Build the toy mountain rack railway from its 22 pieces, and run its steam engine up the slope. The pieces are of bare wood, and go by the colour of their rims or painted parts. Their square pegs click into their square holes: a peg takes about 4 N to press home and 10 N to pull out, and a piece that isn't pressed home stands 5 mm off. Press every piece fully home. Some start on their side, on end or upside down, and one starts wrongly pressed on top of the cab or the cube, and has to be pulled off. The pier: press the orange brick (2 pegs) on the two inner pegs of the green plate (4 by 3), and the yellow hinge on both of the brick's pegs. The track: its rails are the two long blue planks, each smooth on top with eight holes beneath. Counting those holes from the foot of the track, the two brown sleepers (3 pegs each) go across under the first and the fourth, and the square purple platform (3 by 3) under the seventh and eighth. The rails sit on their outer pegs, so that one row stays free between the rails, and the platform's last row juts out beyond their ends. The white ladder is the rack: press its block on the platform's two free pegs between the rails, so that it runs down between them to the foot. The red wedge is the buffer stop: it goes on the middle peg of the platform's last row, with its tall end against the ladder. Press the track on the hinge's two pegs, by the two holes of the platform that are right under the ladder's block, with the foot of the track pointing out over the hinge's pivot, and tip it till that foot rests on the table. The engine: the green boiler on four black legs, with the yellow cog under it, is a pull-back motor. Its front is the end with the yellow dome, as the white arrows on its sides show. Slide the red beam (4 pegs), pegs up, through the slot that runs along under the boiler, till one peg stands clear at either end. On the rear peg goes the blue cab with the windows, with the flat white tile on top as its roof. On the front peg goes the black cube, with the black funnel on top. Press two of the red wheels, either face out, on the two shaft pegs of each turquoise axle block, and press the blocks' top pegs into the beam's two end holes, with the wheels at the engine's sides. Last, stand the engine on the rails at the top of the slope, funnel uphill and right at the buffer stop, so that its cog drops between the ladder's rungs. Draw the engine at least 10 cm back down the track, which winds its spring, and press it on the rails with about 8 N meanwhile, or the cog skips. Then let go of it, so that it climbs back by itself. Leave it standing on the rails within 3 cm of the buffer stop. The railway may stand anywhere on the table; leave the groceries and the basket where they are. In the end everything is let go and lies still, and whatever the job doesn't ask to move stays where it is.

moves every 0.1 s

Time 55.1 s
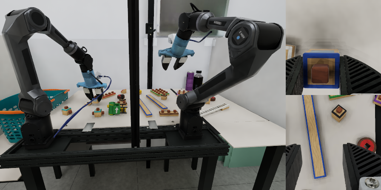C518 R536522433488576564598501517039 L432569445505595532599501484031

L502476539501511500490
L501486525500508500490
L500490525499508500490
L501492530499509500490
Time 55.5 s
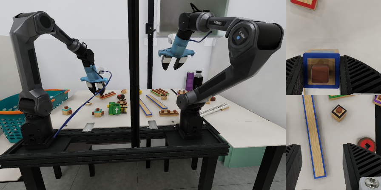C518 R536522433488576564598501517039 L433565455508594532596501473031

L501490539499511500490
L501492529500508500490
L501495525499509500490
L501499523498510499490
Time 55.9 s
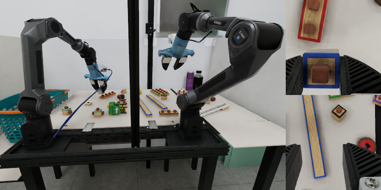C518 R536522433488576564598501517039 L434564466511594531593502462031

L501500524498511499490
L501499521499509499490
L501498515499507499490
L499501510499505499490
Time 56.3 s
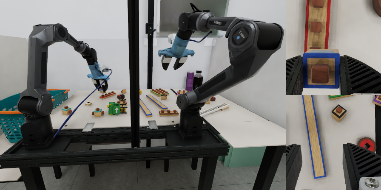C518 R536522433488576564598501517039 L434565473514595529588501452031

L498504506498503499490
L498505505498503499490
L498505504498502499490
L498504504499502499490
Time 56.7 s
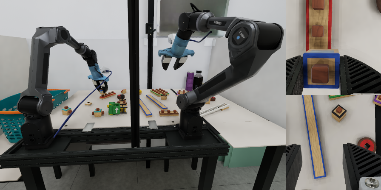C518 R536522433488576564598501517039 L434567474515595526586500449031

L498503505499502499490
L498502505
L498500504
L499498502
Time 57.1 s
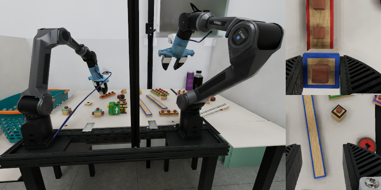C518 R536522433488576564598501517039 L433569475516595525585500447031

L500497502
L499497502
L499497502
L500497502
L500497501
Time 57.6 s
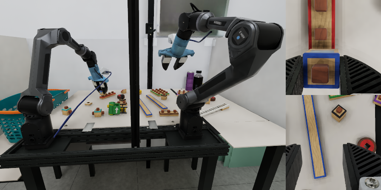C518 R536522433488576564598501517039 L433569476516595526585500448031

L500498500
hold
hold
hold
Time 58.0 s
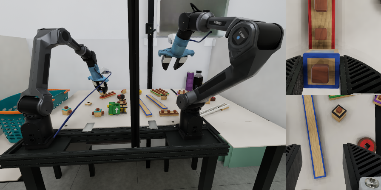C518 R536522433488576564598501517039 L433569476517595525585499448031

hold
L498498499
L497497499
L497497500
L497497500
L499498501
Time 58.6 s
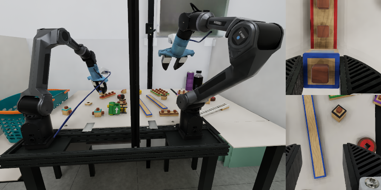C518 R536522433488576564598501517039 L432569475516595525585499448031

L500500501
L500500501
L500501501
L500502501
L500503501
L500505502
L500506502
L500505502
L500504502
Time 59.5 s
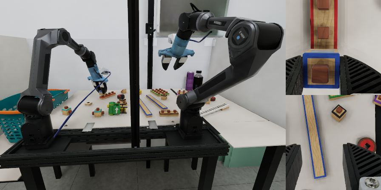C518 R536522433488576564598501517039 L432569476517595525585499448031

L500504501
L500504501
L500504501
L500503500
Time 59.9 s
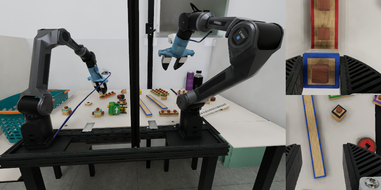C518 R536522433488576564598501517039 L432570476517595525585499448031

hold
hold
hold
hold
L500507498499501500490
